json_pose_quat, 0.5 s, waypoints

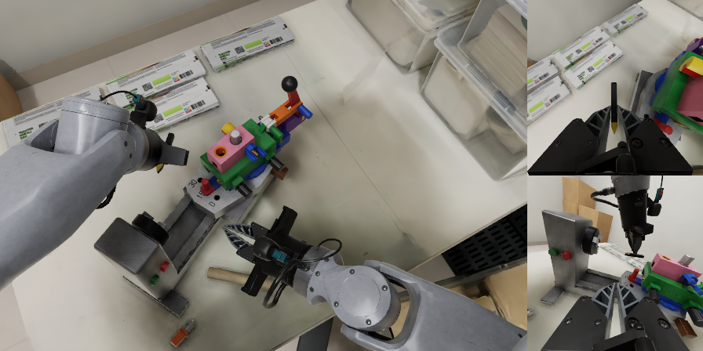R 367 -45 126, 84 44 -32, 53 -80 28, 1. L 547 0 125, 35 -30 -89, -65 -76 0, 10. Camera 117 23 809, 41 -21 -89, -47 -89 0
{"right": {"position": [0.367, -0.045, 0.126], "rotation": [0.054, -0.752, -0.308, -0.580], "gripper": 0.001}, "left": {"position": [0.547, 0.000, 0.125], "rotation": [0.083, 0.911, -0.337, 0.224], "gripper": 0.010}}

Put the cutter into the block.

{"right": {"gripper": 0.002}, "left": {"position": [0.477, -0.003, 0.149], "rotation": [0.132, 0.803, -0.546, 0.200], "gripper": 0.000}}
